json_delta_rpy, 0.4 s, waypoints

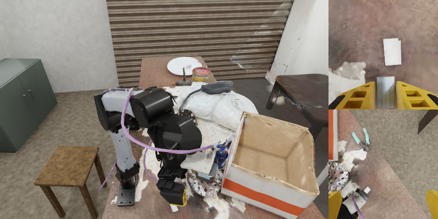R 215 -451 331, 43 -24 -87, -50 -87 0, 93. L 192 -297 35, 9 -36 -93, -97 -25 0, 20. Camera 130 -753 798, 4 81 -59, 100 -5 0

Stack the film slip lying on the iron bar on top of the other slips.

{"right": {"position": {"x": 0.0, "y": 0.2, "z": 0.1}, "rotation": {"roll": 0.0, "pitch": 0.0, "yaw": 0.1}}, "left": {"position": {"x": -3.1, "y": -9.6, "z": 11.2}, "rotation": {"roll": -1.7, "pitch": -0.5, "yaw": 0.1}, "grip": 0.17}}
